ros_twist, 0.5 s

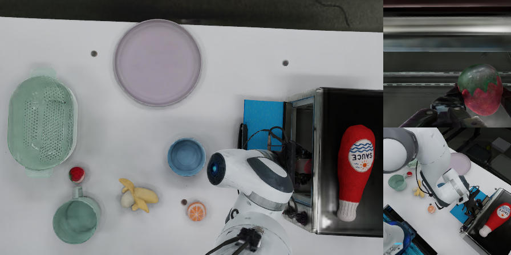R 439 -357 87, -4 -79 -62, -100 4 1, 41. Camera 497 30 1063, 5 -4 -100, 2 -100 4

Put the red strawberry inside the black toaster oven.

twist: {linear: {x: -0.002, y: -0.026, z: -0.041}, angular: {x: 0.00, y: -0.01, z: 0.00}}
gripper: {position: 0.062}
